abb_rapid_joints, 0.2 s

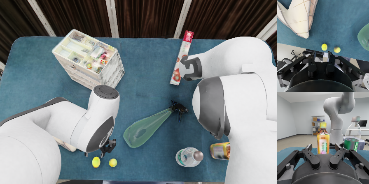R joints 9 46 -14 -106 -9 67 120, 293 -342 119, -99 -15 -5, -15 99 0, 85. L joints 3 -9 -30 -164 -6 126 -71, 195 153 94, -45 22 -86, 1 -97 -25, 45. Camera 164 -11 855, 36 1 -93, 5 -100 1
T_ROB_R: MoveAbsJ [9.4,46.4,-14.5,-106.5,-9.4,66.7,120.3], vmax, fine, tool0;
T_ROB_R: g_MoveTo 85.0;
T_ROB_L: MoveAbsJ [2.7,-8.6,-30.3,-164.0,-5.7,126.1,-71.2], vmax, fine, tool0;
T_ROB_L: g_MoveTo 45.4;

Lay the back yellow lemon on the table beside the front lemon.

Stop;
